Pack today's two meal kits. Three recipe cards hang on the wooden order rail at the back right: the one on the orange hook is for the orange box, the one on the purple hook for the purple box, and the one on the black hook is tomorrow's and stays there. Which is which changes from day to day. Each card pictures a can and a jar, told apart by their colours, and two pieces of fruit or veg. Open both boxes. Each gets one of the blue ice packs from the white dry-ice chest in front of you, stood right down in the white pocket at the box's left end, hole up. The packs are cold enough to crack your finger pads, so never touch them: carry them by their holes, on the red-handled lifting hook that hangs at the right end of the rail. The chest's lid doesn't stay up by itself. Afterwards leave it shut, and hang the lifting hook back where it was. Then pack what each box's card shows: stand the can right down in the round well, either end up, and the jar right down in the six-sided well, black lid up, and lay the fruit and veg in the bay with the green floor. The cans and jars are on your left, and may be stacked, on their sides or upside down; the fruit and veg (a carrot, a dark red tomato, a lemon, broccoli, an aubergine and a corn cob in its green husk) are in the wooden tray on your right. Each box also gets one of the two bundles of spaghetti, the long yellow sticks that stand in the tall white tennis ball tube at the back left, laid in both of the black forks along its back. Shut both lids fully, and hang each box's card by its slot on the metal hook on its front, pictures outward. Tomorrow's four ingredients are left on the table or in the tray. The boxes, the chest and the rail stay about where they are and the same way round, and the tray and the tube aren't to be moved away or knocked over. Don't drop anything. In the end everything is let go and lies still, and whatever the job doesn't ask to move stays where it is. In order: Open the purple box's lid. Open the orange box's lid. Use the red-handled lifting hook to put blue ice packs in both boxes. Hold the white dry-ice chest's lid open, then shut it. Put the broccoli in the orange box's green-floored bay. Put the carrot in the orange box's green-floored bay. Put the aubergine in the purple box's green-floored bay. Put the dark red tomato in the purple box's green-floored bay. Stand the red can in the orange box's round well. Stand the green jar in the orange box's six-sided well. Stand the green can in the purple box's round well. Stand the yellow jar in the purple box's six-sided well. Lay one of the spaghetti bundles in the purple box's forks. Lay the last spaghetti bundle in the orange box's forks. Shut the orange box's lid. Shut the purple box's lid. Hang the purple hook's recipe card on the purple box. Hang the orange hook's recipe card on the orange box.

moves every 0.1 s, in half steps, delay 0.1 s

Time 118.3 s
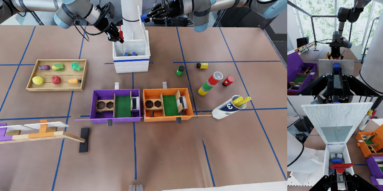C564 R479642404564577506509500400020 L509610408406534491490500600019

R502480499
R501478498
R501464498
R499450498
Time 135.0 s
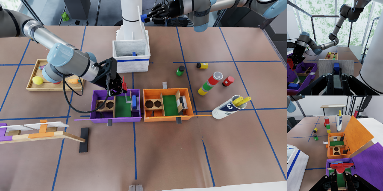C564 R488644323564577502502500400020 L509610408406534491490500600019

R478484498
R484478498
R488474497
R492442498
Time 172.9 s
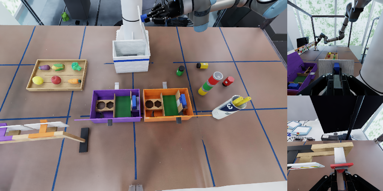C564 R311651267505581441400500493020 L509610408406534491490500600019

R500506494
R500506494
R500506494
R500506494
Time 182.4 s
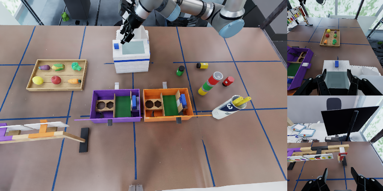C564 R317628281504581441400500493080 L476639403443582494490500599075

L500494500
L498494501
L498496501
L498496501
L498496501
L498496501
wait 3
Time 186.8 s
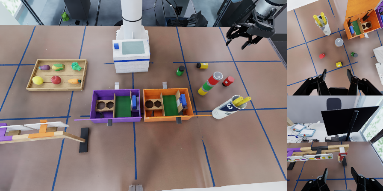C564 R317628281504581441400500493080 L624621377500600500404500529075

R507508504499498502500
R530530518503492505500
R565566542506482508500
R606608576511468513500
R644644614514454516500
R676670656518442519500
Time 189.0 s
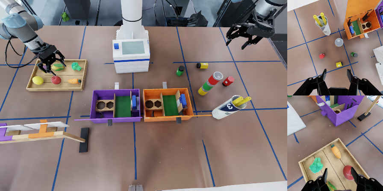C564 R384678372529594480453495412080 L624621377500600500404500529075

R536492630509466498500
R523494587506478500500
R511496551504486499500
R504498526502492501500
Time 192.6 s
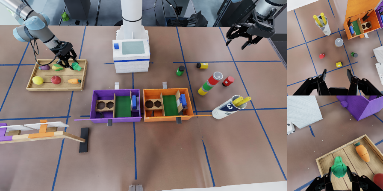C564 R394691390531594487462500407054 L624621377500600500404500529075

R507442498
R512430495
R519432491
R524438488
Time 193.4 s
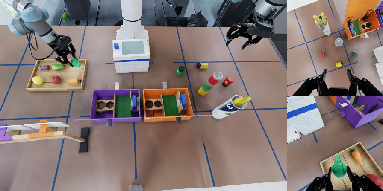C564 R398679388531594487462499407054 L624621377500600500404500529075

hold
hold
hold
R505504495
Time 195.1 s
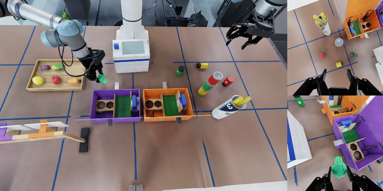C564 R449671353527594478473485405054 L624621377500600500404500529075

R655378392488490505490
R637380404490492506490
R604402426493494504490
R569432452495496503490
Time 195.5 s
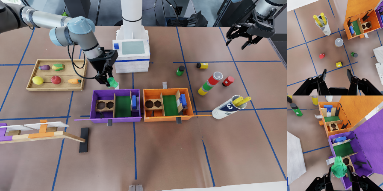C564 R467658340526593475477480405054 L624621377500600500404500529075

R541458471
R523478485
R512490493
R507496496
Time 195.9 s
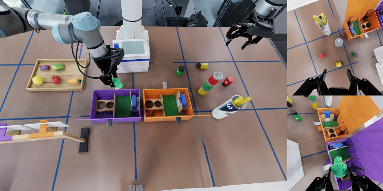C564 R473652336526593474479479405054 L624621377500600500404500529075

R505498497
R504498499
hold
hold
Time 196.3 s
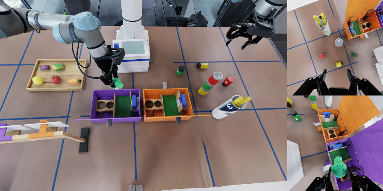C564 R474651336526593473479479405054 L624621377500600500404500529075

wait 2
R505506497
R526514486498498501490
R558526470495496503490
R598538451493494504490
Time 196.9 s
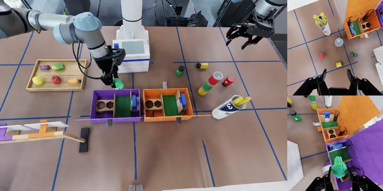C564 R475652335525593473479478405054 L624621377500600500404500529075

R635550434492492506490
R671556423490490508490
R700554416487488509490
R720548418487488511490
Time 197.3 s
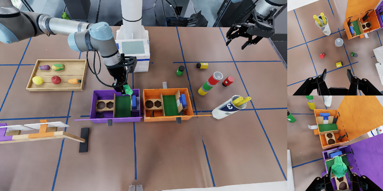C564 R489657328524593471482475405054 L624621377500600500404500529075

R734536421484486512490
R738522430484486512490
R735506440484486512490
R721494453485486510490
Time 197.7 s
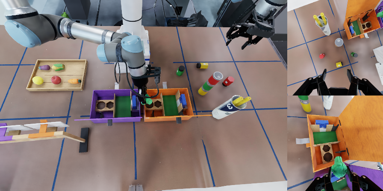C564 R517663317521592466489468406054 L624621377500600500404500529075

R702482464487488511490
R674476476489490510490
R641474483492492508490
R602476492493494504490
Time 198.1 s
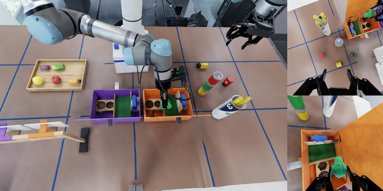C564 R541661312519591462495462407054 L624621377500600500404500529075

R565484497495496503490
R537490500
R520494501
R512496501
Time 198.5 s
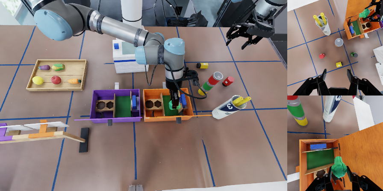C564 R550659311518590460497460408054 L624621377500600500404500529075

R508498502
R503500503
hold
hold
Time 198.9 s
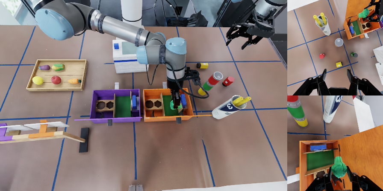C564 R552659311518590460498460408054 L624621377500600500404500529075

hold
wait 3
R496504499
R496502499
hold
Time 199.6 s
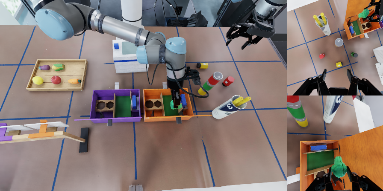C564 R552659312518590460498460408054 L624621377500600500404500529075

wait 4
R502510499
R504522499
R505532497500498500490
R508538500
R512540503
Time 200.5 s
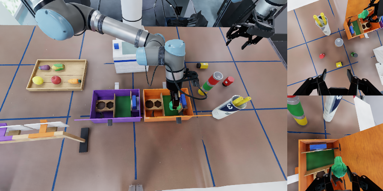C564 R551662311517590460498460408054 L624621377500600500404500529075

R512544503
R510536503
R510538503498498499490
R508538502
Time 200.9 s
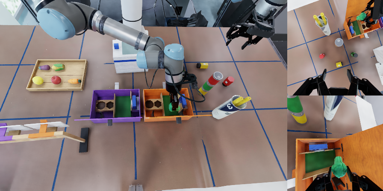C564 R552667311518590460498460408054 L624621377500600500404500529075

R507542504
R507536504
R507538504
R507538504
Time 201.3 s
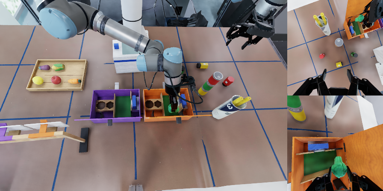C564 R552672311518590460499460409054 L624621377500600500404500529075

R505542503
R505544503
R505546503
R505546503
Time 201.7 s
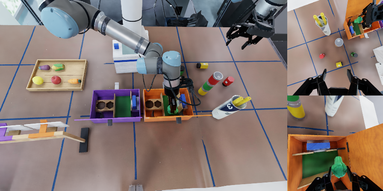C564 R552677311518590460499459409054 L624621377500600500404500529075

R507546504
R507546504
R507534504
R505524503
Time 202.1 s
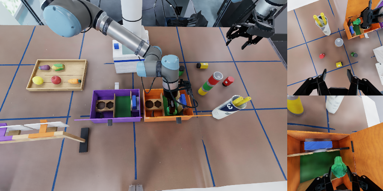C564 R552683311518590460499459409054 L624621377500600500404500529075

R505512503500498500514
R506504502500498500508
R506498502500498500508
R508496502501498498508
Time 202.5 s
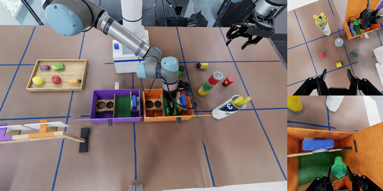C564 R552685311518590460499459409054 L624621377500600500404500529075

R505464503501500498508
R505432503
R502404501
R497388497
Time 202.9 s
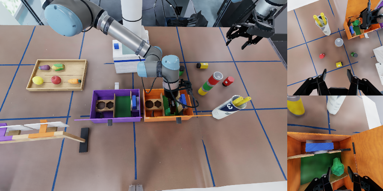C564 R553682312519590460499460409061 L624621377500600500404500529075

R489388501
R481394503
R458390512
R435386518
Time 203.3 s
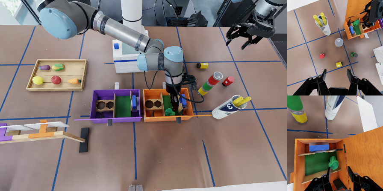C564 R552669312519590460499460408061 L624621377500600500404500529075

R417378524
R406374527
R399370529
R397368531
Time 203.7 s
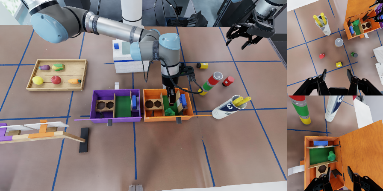C564 R544654314519590460499460408061 L624621377500600500404500529075

R394368532
R394368532
R394368532
R394368532
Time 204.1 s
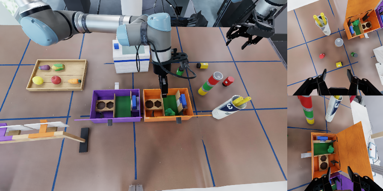C564 R532638318519590460499460408061 L624621377500600500404500529075

R394368532
R394370532
R419400524
R444432516
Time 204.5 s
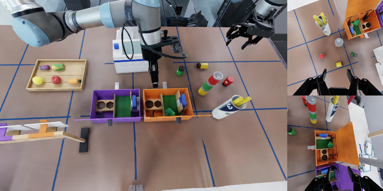C564 R520623322519590460499460408061 L624621377500600500404500529075

R466462510
R481482503
R489492501
R494498500
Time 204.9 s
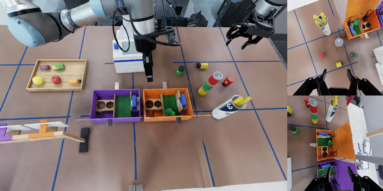C564 R515616323519590460499460408061 L624621377500600500404500529075

hold
hold
R502504499
R502502499
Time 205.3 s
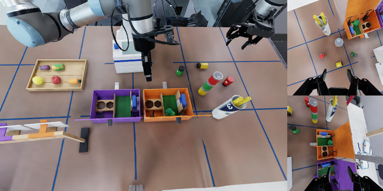C564 R514616324518590460499460408061 L624621377500600500404500529075

R502502499
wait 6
R496506501
R474530504503500503500
R441566505507500504500
R394608509513500507500
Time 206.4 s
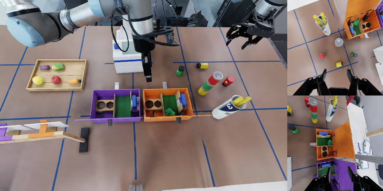C564 R514617323518590460499460408061 L624621377500600500404500529075

R349646516516500508500
R303674525520502511500
R335642523516502508500
R305652533520502509500
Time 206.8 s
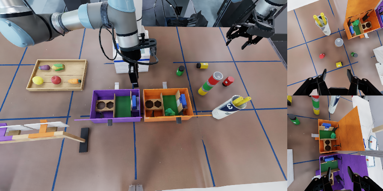C564 R498633325515593466500465406061 L624621377500600500404500529075

R274656548522502510500
R313624542518502509500
R278630557522504510500
R253628573524504511500
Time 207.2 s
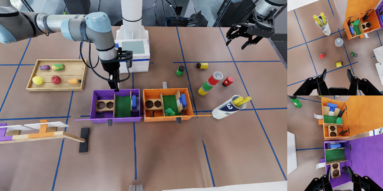C564 R475650330511596474501473404061 L624621377500600500404500529075

R297600562520504509500
R272598578522504510500
R256586593524506511500
R306564577519504507500
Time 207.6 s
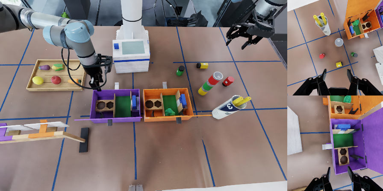C564 R448664338507598482500482402061 L624621377500600500404500529075

R290556589521506508500
R291546596521506508500
R289536603521506508500
R299526602521506508500
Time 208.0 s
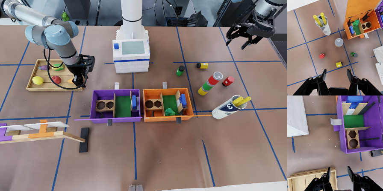C564 R423672348503600491498491400061 L624621377500600500404500529075

R329516591519506507500
R371508572513504506500
R417502548510502503500
R451500528
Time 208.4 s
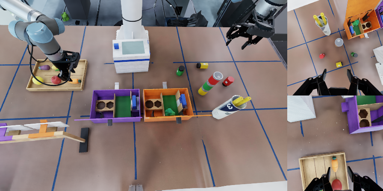C564 R402674359500600498496498400061 L624621377500600500404500529075

R473498516
R486498507
R493500504
R495500503
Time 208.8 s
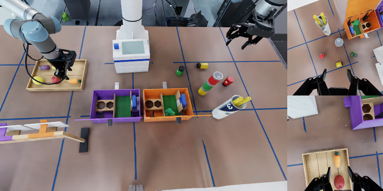C564 R398674361500600500496500400061 L624621377500600500404500529075

hold
hold
hold
hold
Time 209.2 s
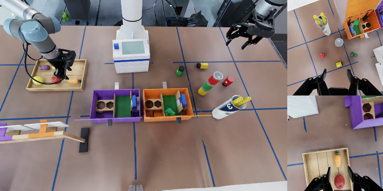C564 R397674362500600500496500400061 L624621377500600500404500529075

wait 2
R502512499
R502524499
R502536499500498500500
R504544501
R504548501
R504550501500496500500
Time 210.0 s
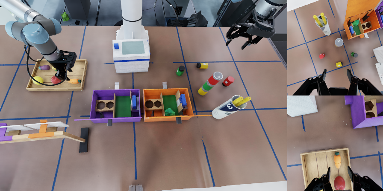C564 R398678362500600500496500400061 L624621377500600500404500529075

R504542501
R504544501
R504544501500496500500
R504546501
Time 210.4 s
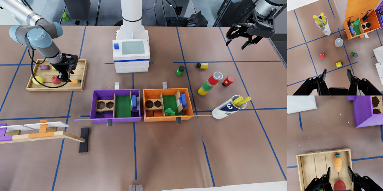C564 R398683362500600500498500400061 L624621377500600500404500529075

R504548501
R502550501500496500500
R502552501
R502544501
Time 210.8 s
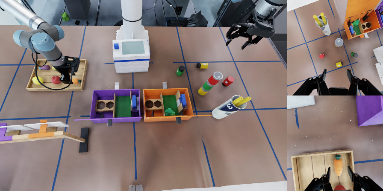C564 R398689362500600500499500400061 L624621377500600500404500529075

R502536501
R502530501
R502520501500498500460
R502512501500498500460
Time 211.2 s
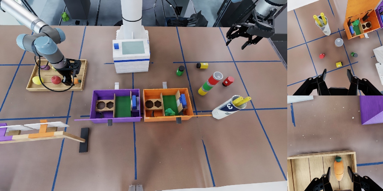C564 R398693362500600500500500400061 L624621377500600500404500529075

R502506501500498500460
R502504501
R502502501500500500460
R502500501500500500461
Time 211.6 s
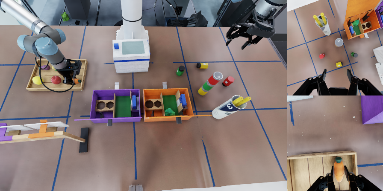C564 R398694362500600500500500400036 L624621377500600500404500529075

R502500501500500500469
R497494503500500500470
R497476503500500500470
R497460503
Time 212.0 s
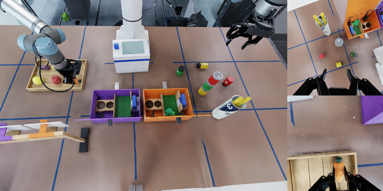C564 R398694362500600500500500400031 L624621377500600500404500529075

R504440501
R513426497
R537408493
R559394489
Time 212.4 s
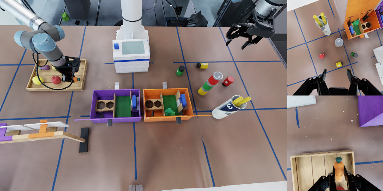C564 R399687362500600500501500400031 L624621377500600500404500529075

R581382484
R592374481
R598368480
R600366481
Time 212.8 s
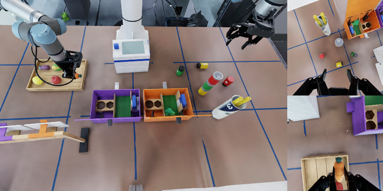C564 R407674360500600500501500400031 L624621377500600500404500529075

R602366481
R602366481
R602366481
R602366481
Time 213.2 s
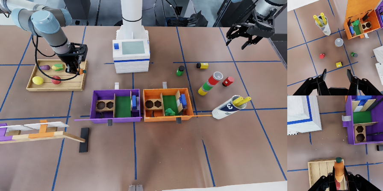C564 R420658358500600500501500400031 L624621377500600500404500529075

R602366481
R602364481
R578396486
R552428491
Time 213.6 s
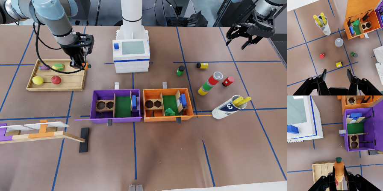C564 R432643356500600500501500400031 L624621377500600500404500529075

R530458496
R515478498
R507488498
R502494499
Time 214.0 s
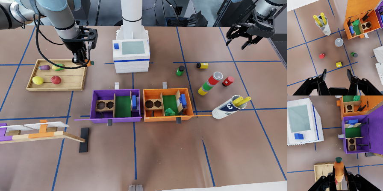C564 R437636355500600500500500400031 L624621377500600500404500529075

hold
hold
hold
hold
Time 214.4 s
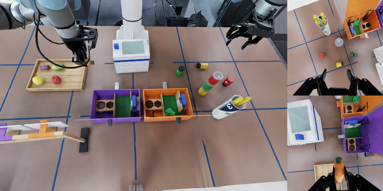C564 R437635354500600500500500400031 L624621377500600500404500529075

R505504497
R521512489500506500490
R548526475498514499490
R582542457497524497490
R616556444497534495490
R649570430496542493490
R680580421496550491490
